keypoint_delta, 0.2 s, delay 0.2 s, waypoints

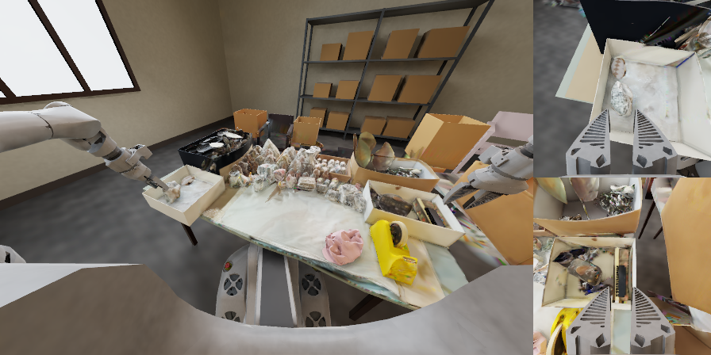R 709 407 397, 10 97 23, 91 0 -41, 48. L -528 465 571, 10 93 36, 96 0 -27, 57. Base. Camera 587, 0 58 81, 100 1 0

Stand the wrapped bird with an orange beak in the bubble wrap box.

R500499501498501502506501497 L495472491505499497497500501 B500500500
